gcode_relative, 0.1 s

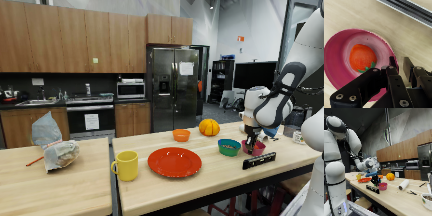R 317 -177 34, 4 -20 -98, -17 96 -20, 19. Camera -28 661 450, 78 -58 -24, -60 -80 0

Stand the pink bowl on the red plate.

G91 G1 X1.2 Y-0.7 Z0.7 A-0.1 B0.0 C0.2 S0.4
